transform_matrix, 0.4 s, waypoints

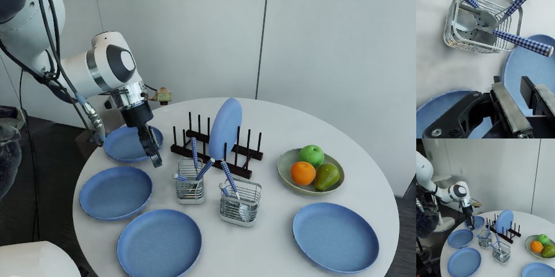R 540 141 150, -17 -45 -88, -75 -52 41, 30. Camera 10 -251 710, 73 33 -60, 41 -91 0
matrix: 0.638 -0.751 -0.170 0.540 -0.730 -0.519 -0.445 0.141 0.246 0.408 -0.879 0.150; gripper: 0.030

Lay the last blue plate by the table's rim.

matrix: 0.540 -0.842 0.022 0.658 -0.450 -0.311 -0.837 0.139 0.711 0.442 -0.547 0.202
